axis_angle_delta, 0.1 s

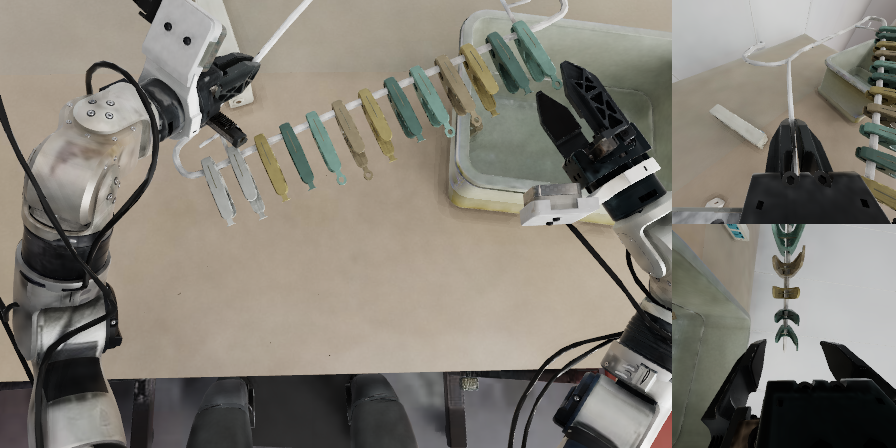R 416 -195 228, 84 54 -2, -6 13 99, 64. L 429 97 199, 70 -52 -50, -58 -81 3, 6. Camera 151 12 701, 24 -2 -97, 7 -100 4

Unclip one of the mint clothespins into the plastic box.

right position: 1.7 0.8 -0.8; rotation: -0.16 0.98 -0.07 1.2; gripper: 4.5
left position: 0.0 0.0 0.0; gripper: 0.0
